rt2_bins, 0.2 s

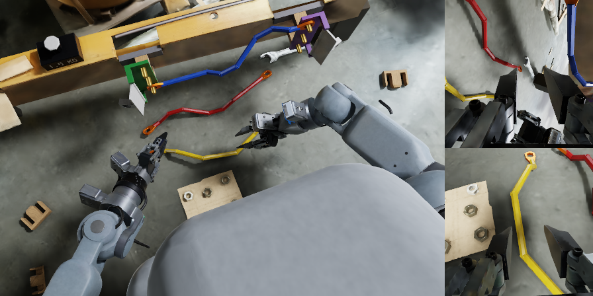R 284 -96 114, 11 74 -66, 97 -22 -9, 34. L 333 89 235, 61 -57 -55, 46 -32 83, 25. Camera 101 23 1206, 16 -6 -98, -35 -94 0

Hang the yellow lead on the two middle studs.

0 128 140 121 121 130 136 170 122 139 125 134 126 127 189
